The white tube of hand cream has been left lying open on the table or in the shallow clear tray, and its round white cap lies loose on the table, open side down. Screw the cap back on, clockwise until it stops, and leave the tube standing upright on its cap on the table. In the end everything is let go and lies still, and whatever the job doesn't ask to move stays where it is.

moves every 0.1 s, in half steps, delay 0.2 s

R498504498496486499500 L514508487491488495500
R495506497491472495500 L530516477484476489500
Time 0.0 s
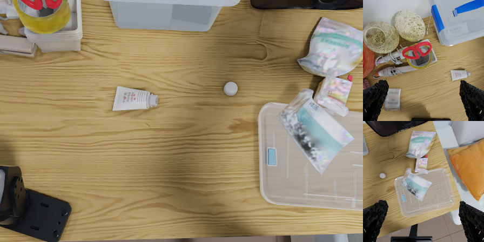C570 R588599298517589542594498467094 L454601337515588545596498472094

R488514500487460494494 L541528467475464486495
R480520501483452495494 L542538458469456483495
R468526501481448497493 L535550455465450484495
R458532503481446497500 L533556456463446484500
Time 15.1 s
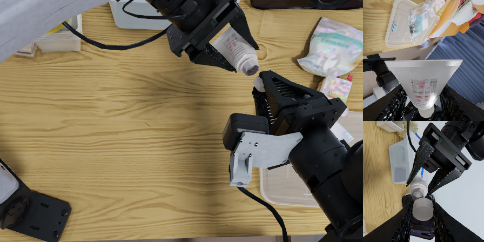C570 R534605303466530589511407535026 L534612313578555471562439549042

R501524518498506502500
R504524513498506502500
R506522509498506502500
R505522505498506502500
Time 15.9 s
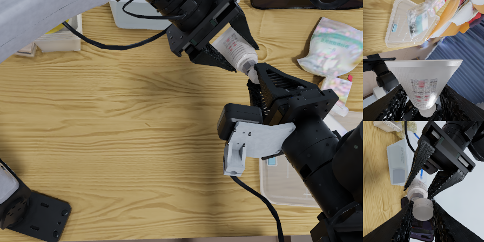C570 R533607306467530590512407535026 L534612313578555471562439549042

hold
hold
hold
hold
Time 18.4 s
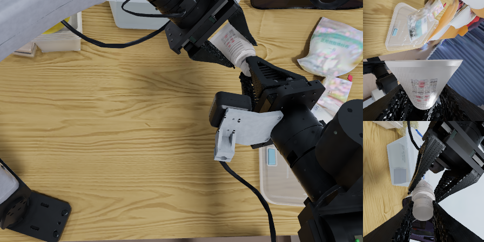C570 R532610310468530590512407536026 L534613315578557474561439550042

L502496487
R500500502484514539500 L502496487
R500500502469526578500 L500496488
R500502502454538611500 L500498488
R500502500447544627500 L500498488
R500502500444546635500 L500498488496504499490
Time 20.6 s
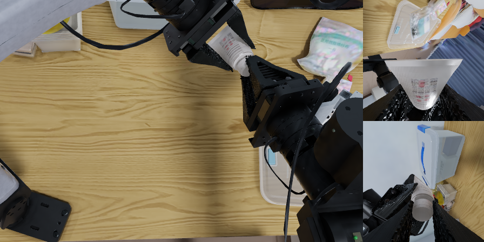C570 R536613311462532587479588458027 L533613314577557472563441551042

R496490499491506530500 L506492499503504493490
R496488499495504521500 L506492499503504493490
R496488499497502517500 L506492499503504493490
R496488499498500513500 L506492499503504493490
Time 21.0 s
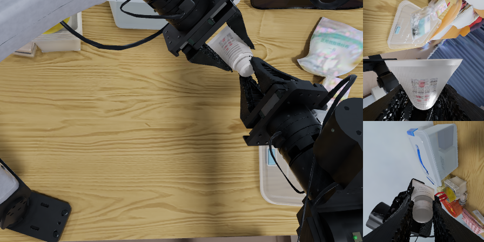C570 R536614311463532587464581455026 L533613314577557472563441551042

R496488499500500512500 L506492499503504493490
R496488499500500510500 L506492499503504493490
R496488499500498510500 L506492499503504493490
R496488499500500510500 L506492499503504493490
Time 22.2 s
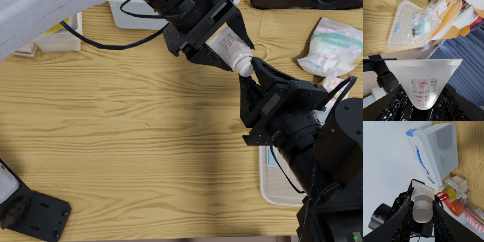C570 R536613311463530588460580456038 L533613313577558472563441551042

R488506490494494503500 L507494507505500495490
R488504490496494501500 L505494507505500495490
R492502491496494501500 L501500518508496499490
R498496476496494501500 L498506523523496504490
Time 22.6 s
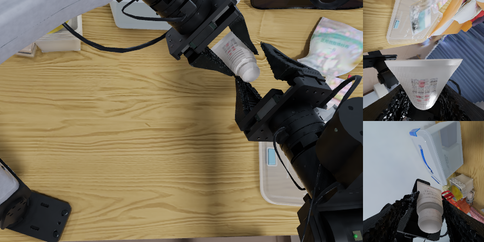C570 R537612312463529588458580457057 L534612311577555468563441550042

R504488463496494501500 L497510529538496510490
R511474443496494499500 L494520536553496515490
R517450432 L490526546565494521490
R524422429 L483534558569488523490
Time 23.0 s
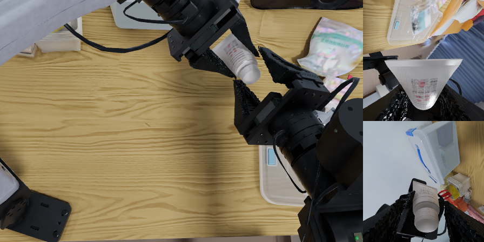C570 R536614309461532586458577452057 L535613310576557468565438544042

R525412431 L477538567571486524490
R521430446503500493500 L475536565561484522490
R516444449501498494500 L473548566561484526490
R514454451497498492500 L473556568566484527490
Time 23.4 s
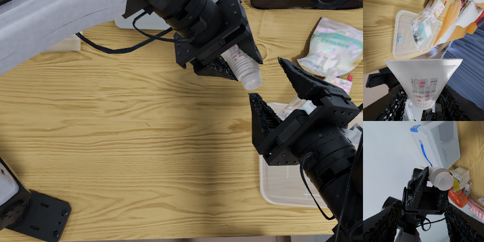C570 R540601301460528587456578455057 L536616311572567481569433527042

R516452451499498492500 L471564570570484529490
R512452453501498492500 L472562574576482528490
R506474466499498492500 L471560582577482525490
R500490476499496492500 L474556584579482525490
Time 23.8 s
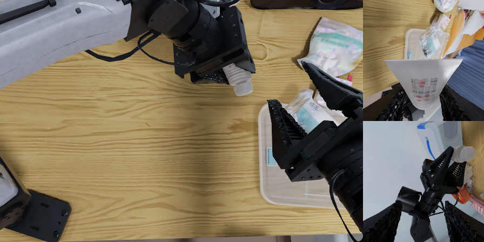C570 R542593295461528588456578455057 L535626312565575495575435512042

R499498484499498492500 L475552590581482523490
R504496487501500494500 L475550590583480522490
R506492489503502493500 L475546590583480522490
R507490491503502491500 L475540592585480520490
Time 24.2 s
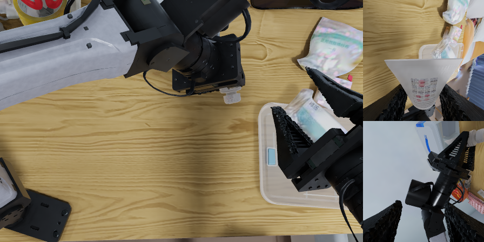C570 R541593293459530586457577453057 L534639313558580514581442494042

R505488491505502493500 L477532593585480520490
R505488493505502495500 L477530593584478518490
R506496497 L477530591584478518490
R504496497 L477536589585476520490
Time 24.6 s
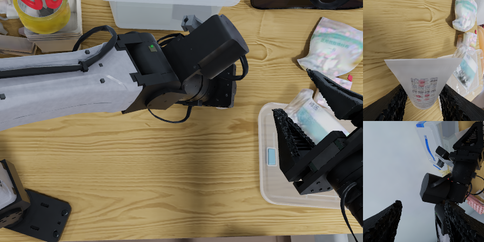C570 R542592293459530586459578453057 L534649316554577535584452476042

L474538586583476522490
L471530582583474522490
L471516580582474518490
L470506576582474516490
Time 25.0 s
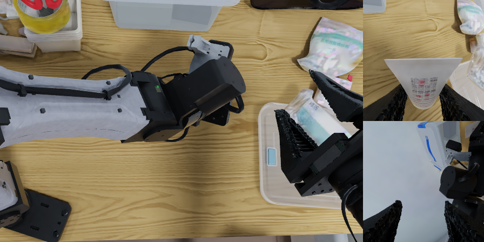C570 R542592292460530587459579454057 L534660319549568554587468462042

L469490570567472511490
L467482567567472511490
L466478563566470509490
L461484555559470510490
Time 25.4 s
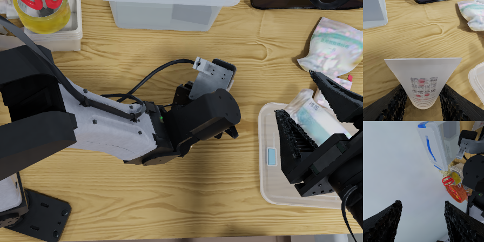C570 R542592292460530587459579454057 L536666322548555569587483453042

L455490548542470509490
L451488547532470507490
L451496545523468506490
L448502541519470507490
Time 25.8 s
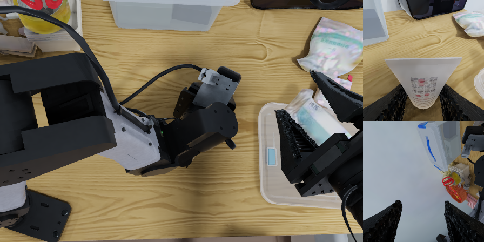C570 R542592292460530587459579454057 L537666324548543576586492450042

L448506539517470507490
L448508539517470507490
L448508539515470508490
L446506538515470508490
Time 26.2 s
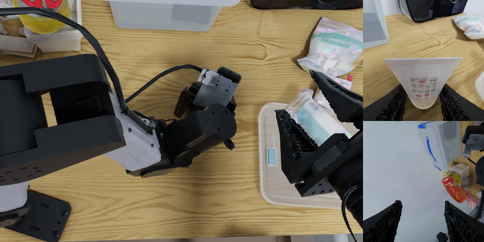C570 R542592292460530587459579454057 L538667324548541578587492451042

L443508536514470510490
L443508536514470510490
L443508536512470512490
L443508534512470512490
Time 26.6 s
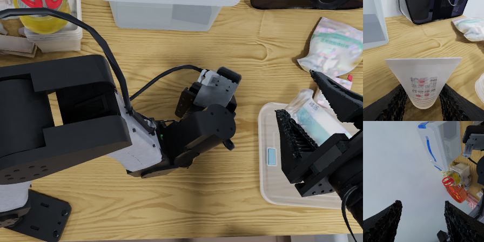C570 R542592292460530587459579454057 L538667325548540578587491451042

L446506529512472512490
L450506527510474512490
L457506524508478511490
L465506520506482511490
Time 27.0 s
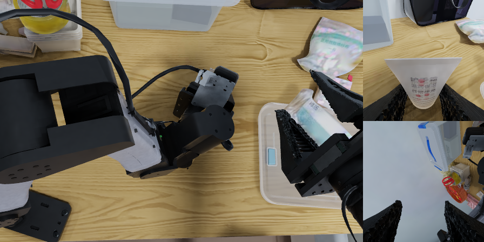C570 R542592292460530587459579454057 L536667326544538581589493455042

L472506515504486510490
L481506507503492508490
L488506502501496506490
L494506499
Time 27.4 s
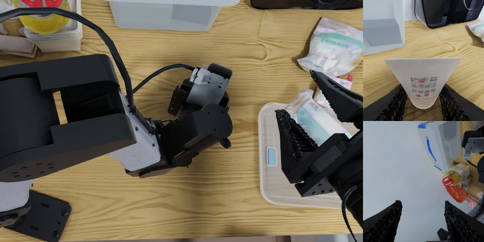C570 R542592292460530587459579454057 L532667329537536585592497461042

L498506498
L500506498
L500504498
L500504498
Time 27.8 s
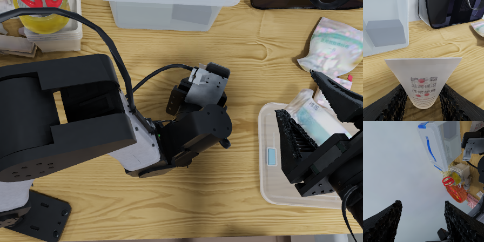C570 R542592292460530587459579454057 L531667329536536586593498462042

L500504498
L500504498
L500504498
L500504498
hold
L502502498498502500538
L502502498498502500538
L502500500500502500533
L516484501502502489500
L521478503504502487500
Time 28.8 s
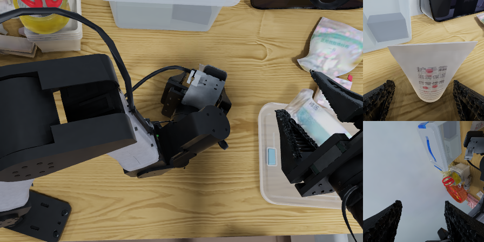C570 R542592292460530587459579454057 L529670328533540585593503462079

L521476503504502485500
L519476503504500485500
L512460488504500487500
L502444473503500491500
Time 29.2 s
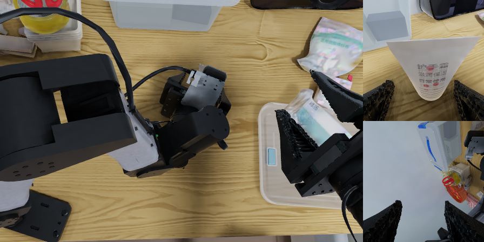C570 R542592292460530587459579454057 L529670328535539585592502462079

L490418455503500491500
L477396439501498494500
L464412443502494498500
L454440455499490506500
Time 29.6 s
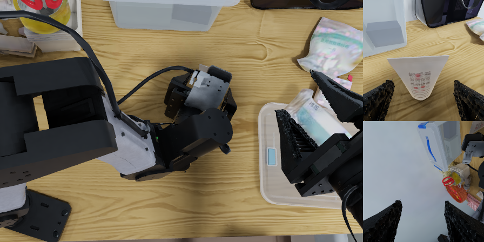C570 R542592292460530587459579454057 L532659323541536584591496458079

L453482476498488513500
L460502489498488513500
L469502497499490508500
L476496500501490504500
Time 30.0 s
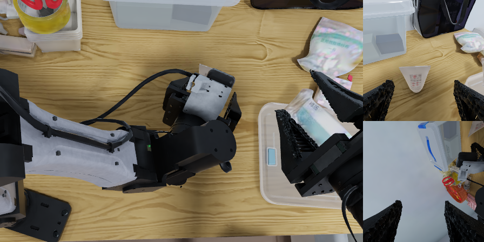C570 R542592292460530587459579454057 L529652317540537584591496458079

L480492499502492502500
L482488499502492502500
L486488498504494499500
L492490499
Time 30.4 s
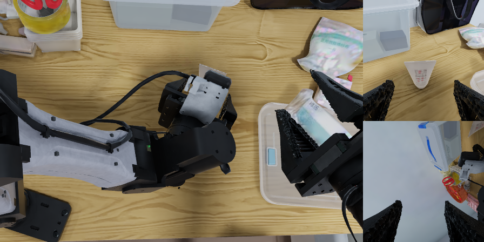C570 R542592292460530587459579454057 L527653317537538585592499460079

L494496501
L496502501
hold
hold
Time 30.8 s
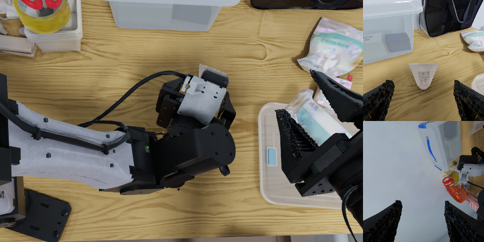C570 R542592292460530587459579454057 L526651317536537586593498462079

hold
hold
hold
hold
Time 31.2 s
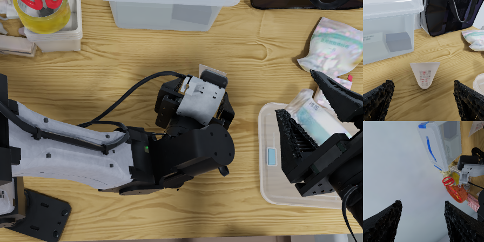C570 R542592292460530587459579454057 L526651317535537586593499462079

hold
hold
hold
hold
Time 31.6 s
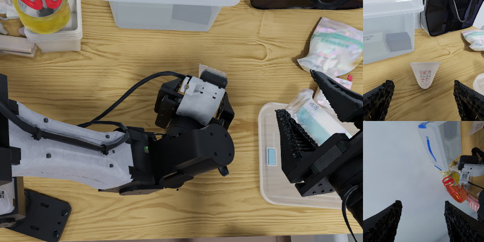C570 R542592292460530587459579454057 L526652317535537586593499462079

hold
hold
hold
hold
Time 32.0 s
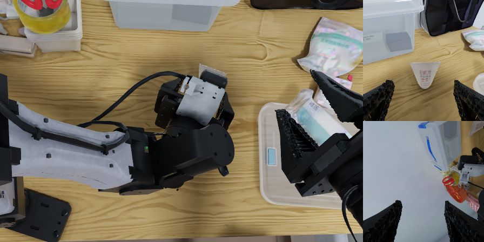C570 R542592292460530587459579454058 L526652317535537586593499462079

hold
hold
hold
hold
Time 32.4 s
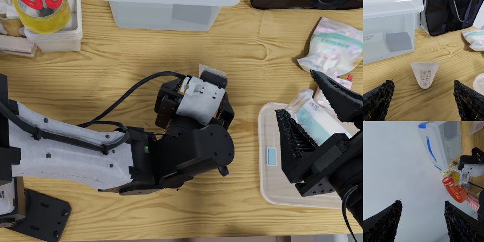C570 R542592292460530587459579454058 L526652317535537586593499462079

done
